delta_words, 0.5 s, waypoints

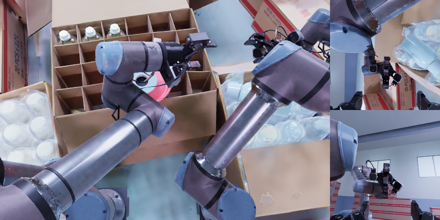R 302 643 468, -87 -37 -32, -33 -4 94, 70. L 131 566 400, 86 39 32, -36 92 -14, 88. Camera 1291, 1 93 36, 100 -1 0

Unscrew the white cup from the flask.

R right 7 away 2 tipaway 54 cw 23 tipleft 20 L right 0 tipaway 0
